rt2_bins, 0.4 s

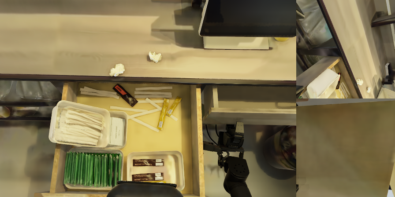R 422 -384 -164, 90 -8 43, -42 4 90, 105. L 265 532 198, 70 -40 -59, -50 -86 -2, 105. Camera 143 -10 904, 31 1 -95, 2 -100 0

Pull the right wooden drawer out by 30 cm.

0 56 128 128 128 128 128 0 128 128 128 128 128 128 0
